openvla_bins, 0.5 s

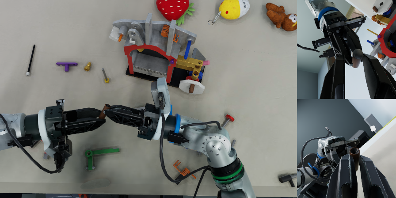R -76 25 493, -96 -26 -7, 5 -43 90, 12. L -98 37 493, 97 -15 20, -25 -58 77, 21. Camera 663, 0 -36 -93

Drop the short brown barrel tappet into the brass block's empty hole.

128 128 129 128 129 128 0 114 130 125 128 128 128 62
